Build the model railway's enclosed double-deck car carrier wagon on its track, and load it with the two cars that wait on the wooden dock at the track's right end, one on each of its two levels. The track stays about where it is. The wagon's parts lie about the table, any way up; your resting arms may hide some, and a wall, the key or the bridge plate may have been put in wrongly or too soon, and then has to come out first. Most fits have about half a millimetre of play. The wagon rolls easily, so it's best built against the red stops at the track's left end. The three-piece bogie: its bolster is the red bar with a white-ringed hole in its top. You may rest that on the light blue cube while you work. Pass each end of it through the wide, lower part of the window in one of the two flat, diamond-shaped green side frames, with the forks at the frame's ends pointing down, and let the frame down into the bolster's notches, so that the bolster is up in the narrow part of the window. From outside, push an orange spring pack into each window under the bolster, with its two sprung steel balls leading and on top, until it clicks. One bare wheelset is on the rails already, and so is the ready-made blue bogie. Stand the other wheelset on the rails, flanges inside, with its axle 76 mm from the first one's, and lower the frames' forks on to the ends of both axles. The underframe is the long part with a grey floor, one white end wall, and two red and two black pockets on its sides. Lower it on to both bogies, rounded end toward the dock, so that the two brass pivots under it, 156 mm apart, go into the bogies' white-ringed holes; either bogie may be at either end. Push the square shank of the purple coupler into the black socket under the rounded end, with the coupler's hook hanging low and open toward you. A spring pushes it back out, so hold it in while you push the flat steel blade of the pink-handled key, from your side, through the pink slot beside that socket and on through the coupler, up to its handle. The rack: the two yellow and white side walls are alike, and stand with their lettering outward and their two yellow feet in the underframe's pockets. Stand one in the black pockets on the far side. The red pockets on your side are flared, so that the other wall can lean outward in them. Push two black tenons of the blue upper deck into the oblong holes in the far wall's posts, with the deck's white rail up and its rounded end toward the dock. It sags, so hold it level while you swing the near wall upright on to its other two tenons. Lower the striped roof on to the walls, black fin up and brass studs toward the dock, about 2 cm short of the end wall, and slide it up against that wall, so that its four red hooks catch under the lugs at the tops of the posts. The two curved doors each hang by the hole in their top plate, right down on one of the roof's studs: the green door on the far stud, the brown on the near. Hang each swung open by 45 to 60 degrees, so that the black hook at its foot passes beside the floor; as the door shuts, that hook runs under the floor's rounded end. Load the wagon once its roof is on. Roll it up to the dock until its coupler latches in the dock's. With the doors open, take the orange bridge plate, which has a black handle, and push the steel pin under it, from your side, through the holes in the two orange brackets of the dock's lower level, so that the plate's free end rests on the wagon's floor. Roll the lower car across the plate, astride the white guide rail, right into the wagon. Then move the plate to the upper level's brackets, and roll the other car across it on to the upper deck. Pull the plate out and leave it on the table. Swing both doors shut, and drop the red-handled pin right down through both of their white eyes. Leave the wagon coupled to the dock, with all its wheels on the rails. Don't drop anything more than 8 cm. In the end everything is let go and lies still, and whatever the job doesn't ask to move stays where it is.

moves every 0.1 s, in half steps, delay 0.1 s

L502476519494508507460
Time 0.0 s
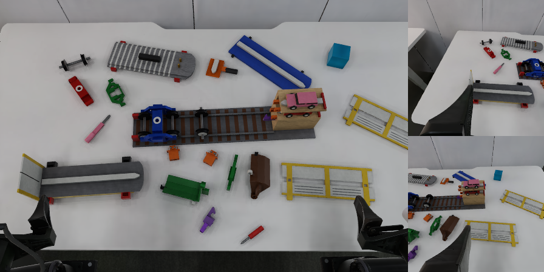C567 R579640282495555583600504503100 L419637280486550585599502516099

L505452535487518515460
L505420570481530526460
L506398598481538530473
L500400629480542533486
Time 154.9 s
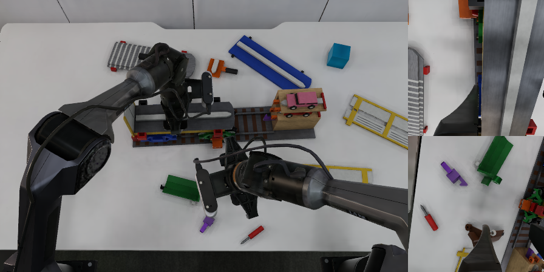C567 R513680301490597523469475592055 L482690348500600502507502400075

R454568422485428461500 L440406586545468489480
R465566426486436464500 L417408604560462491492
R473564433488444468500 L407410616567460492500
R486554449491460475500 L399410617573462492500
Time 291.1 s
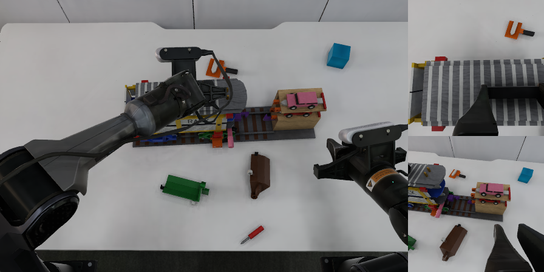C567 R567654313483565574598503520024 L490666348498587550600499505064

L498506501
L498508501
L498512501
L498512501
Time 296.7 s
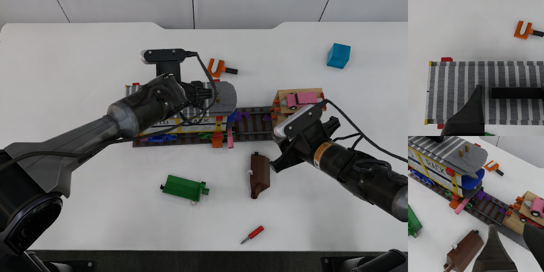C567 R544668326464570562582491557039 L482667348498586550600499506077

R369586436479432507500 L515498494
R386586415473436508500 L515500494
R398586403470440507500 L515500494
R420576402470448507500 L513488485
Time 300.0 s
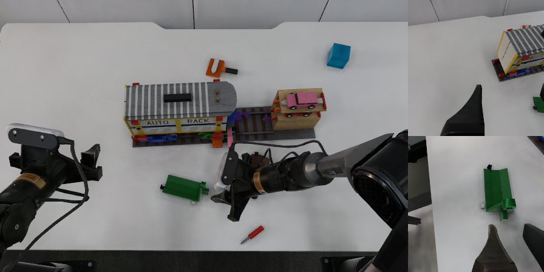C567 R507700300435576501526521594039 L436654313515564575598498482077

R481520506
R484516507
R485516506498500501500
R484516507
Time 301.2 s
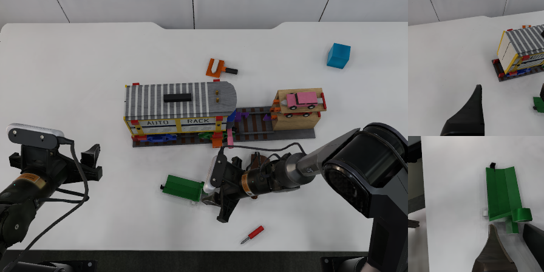C567 R502706300435576500526523594039 L436654313515564575598498482077

R498504505
R497504503
R497504503503500501462
R499502503503500501462
R499502503500500500477
R500500500500500500495
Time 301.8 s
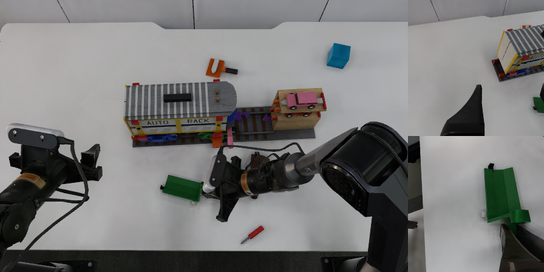C567 R501707300435576501526522594007 L436654313515564575598498482077

R500500500500500500495
R502500499500500500495
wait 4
R499484498
R497468499503500501495
R488438507512498503495
R481414513524492505495
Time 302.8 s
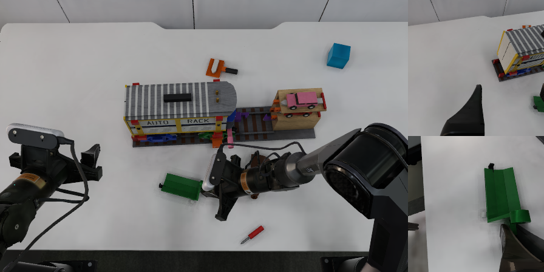C567 R500704301434575502527522594007 L436654313515564575598498482077

R468396527541488504495
R459386542554484503495
R452384565568480496495
R449384584577480492495
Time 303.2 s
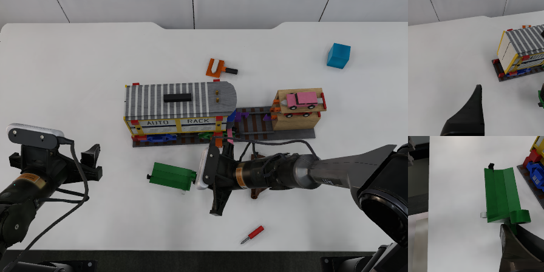C567 R496690304431572510520506598007 L436654313515564575598498482077

R453388593580482484495
R460392597581484480495
R462376611590482467495
R463360624600480454495
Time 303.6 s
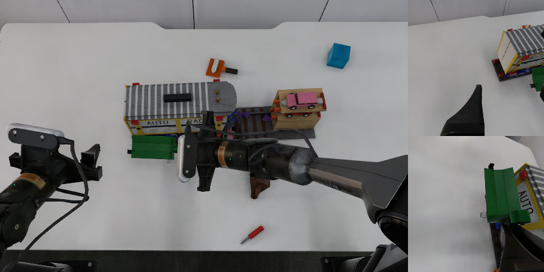C567 R486671320433566534503457590007 L436654313515564575598498482077

R475380601583486459495
R486412572562490466495
R493430564553492461495
R494426570556492453495
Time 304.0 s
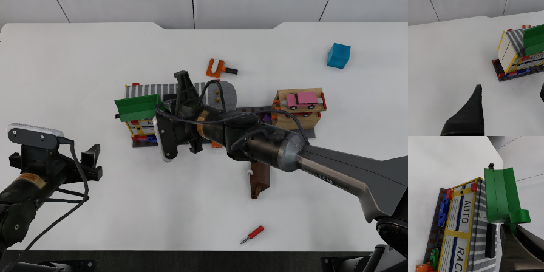C567 R480653335441559556483424562007 L436654313515564575598498482077

R503418575558492444495
R511418574557496440495
R524428568550498434495
R531438565544500430495
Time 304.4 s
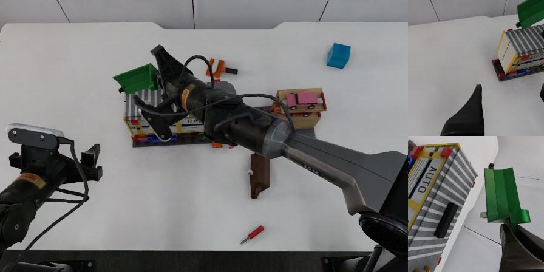C567 R479640348454554571455417534007 L436654313515564575598498482077

R544454559537500425495
R551466556529502422495
R564490550520502417495
R573508546511502416495
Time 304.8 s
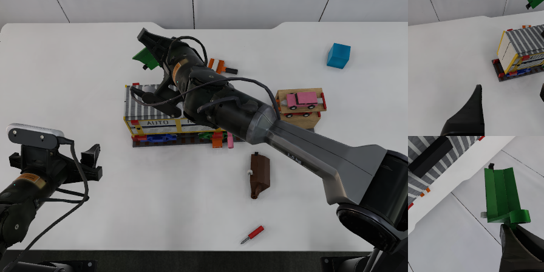C567 R483633357471552580427434517007 L436654313515564575598498482077

R586540541502504420495
R595560537495504425495
R602582527488506438495
R602594518485508446495
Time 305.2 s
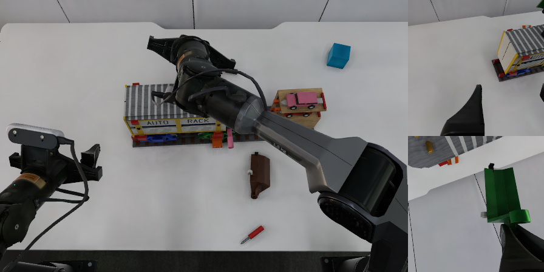C567 R494640363496558581404474514007 L436654313515564575598498482077

R585592504486508458495
R569582493489506470495
R546560484492506482495
R526542480498504490495
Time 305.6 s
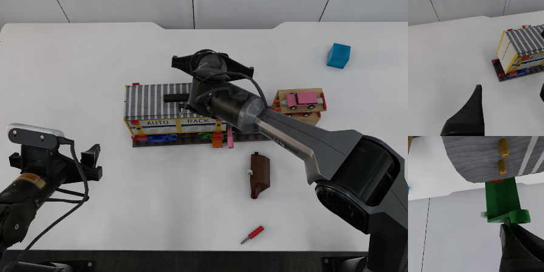C567 R506654364509564576401494516007 L436654313515564575598498482077

R513524481
R507514482
R501500488
R502492495
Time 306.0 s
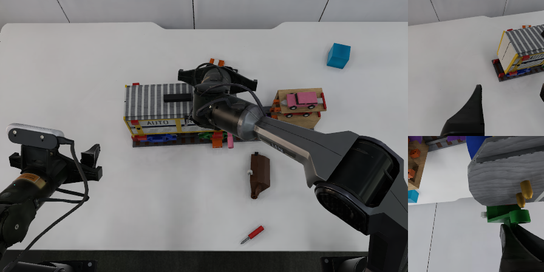C567 R509662361513565575402499518007 L436654313515564575598498482077

R502488499
R504488500
R504488498
R504488498
R504488498
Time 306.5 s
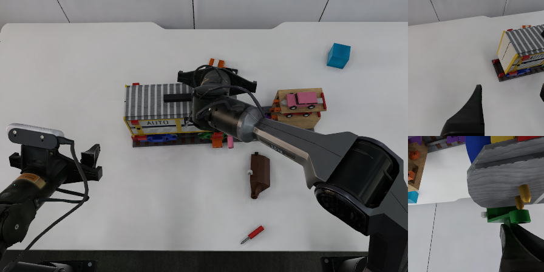C567 R509663360513565575402499518007 L436654313515564575598498482077

R503490501
R501494502
hold
hold
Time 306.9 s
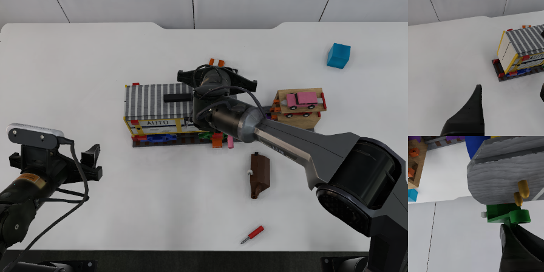C567 R509661360513564576402499518007 L436654313515564575598498482077

hold
R500500496
R500500491
R500500491
R502500495
R501502497
hold
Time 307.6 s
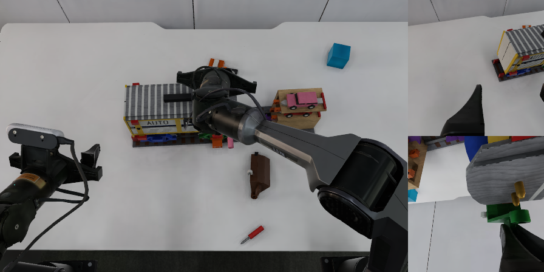C567 R508661359512564576402498518007 L436654313515564575598498482077

hold
R504502498
R504502498
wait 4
R502506499501502497495
R502512499
R500510500
R500510500
R500510500
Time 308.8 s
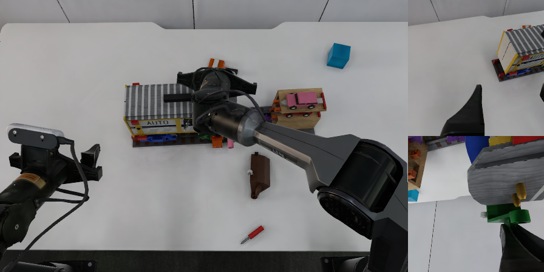C567 R509661359513563576402498518007 L436654313515564575598498482077

R500512500
R500510500
R500510500
R500512500
R501514502
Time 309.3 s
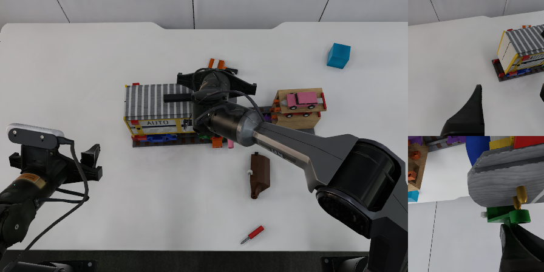C567 R509662359514563576402499518007 L436654313515564575598498482077

R501516502
R501516502
R499516503
R499520503
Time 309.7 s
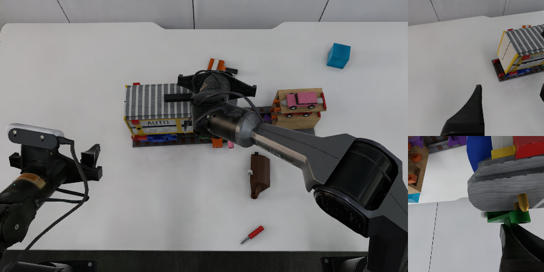C567 R509664359515563576402499519007 L436654313515564575598498482077

R498516501
R496508502
R495502504
R495502502
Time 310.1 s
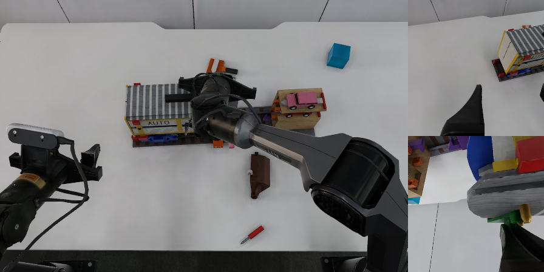C567 R509666359515563576402500519007 L436654313515564575598498482077

R496502502
R497502503
hold
hold
hold
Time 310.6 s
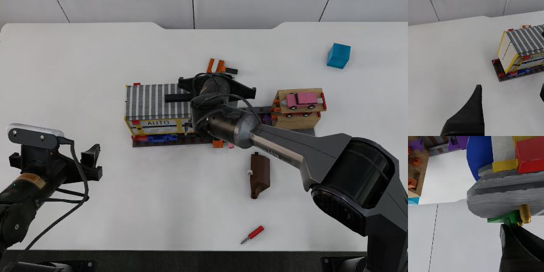C567 R509666359515563576402500519007 L436654313515564575598498482077

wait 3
R501498497
R503496497
R503496497500502500521
R503498497500502500521
R504496498500502500514
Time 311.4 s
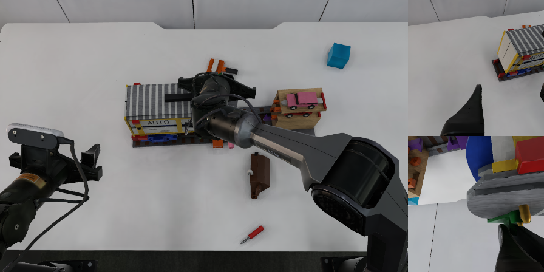C567 R509666359514563576402499519018 L436654313515564575598498482077

R504496498
R504496498
R504496498
R504496498
R501494493
R501490488
R500490489
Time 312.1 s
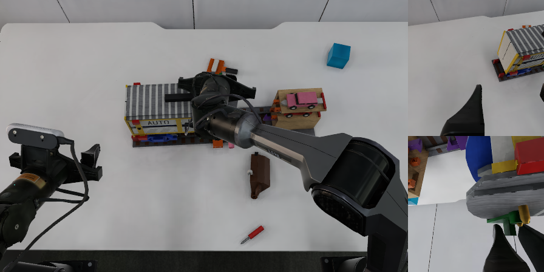C567 R509666359514563576402499518026 L436654313515564575598498482077

R500492491
R500496496
R501496497
R500496496
R500496496
R500488485
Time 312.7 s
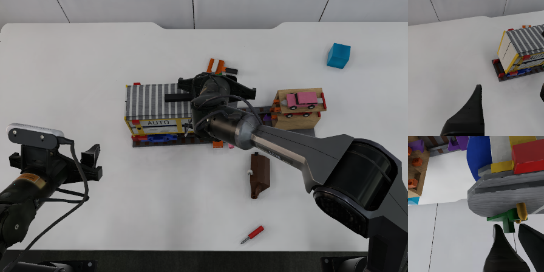C567 R509665358514563576402499519026 L436654313515564575598498482077

R498478475
R498474451499500503513
R497476429497500503513
R507494401493500510507
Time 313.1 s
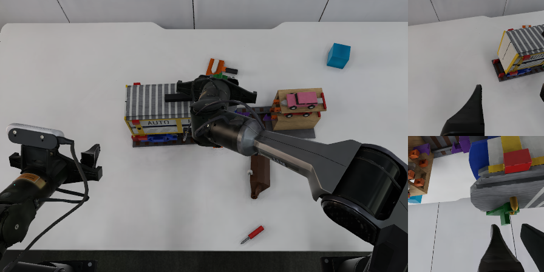C567 R509661353514563576402499519035 L436654313515564575598498482077

R514510384491502515500
R530538369485502520500
R538558363482504523500
R545576364478502525500
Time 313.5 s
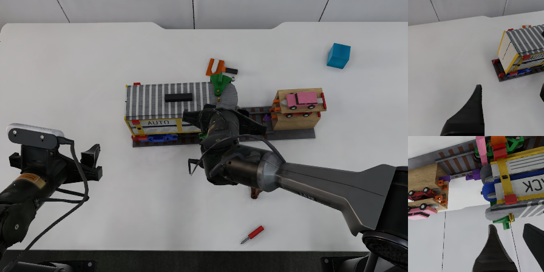C567 R513663333510568572402493520039 L436654313515564575598498482077

R546588366476500524500
R552594370472500521500
R556596375471500517500
R553588391471500513500
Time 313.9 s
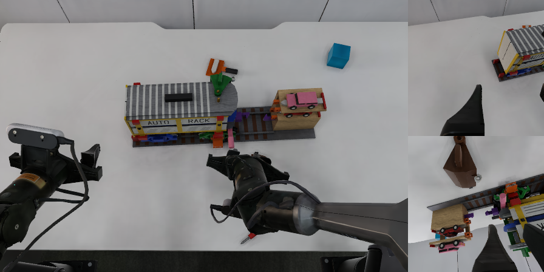C567 R522674313504577564403487522039 L436654313515564575598498482077

R548582405472500510500
R534566433477500508500
R523552453484500507500
R507534477492498506500
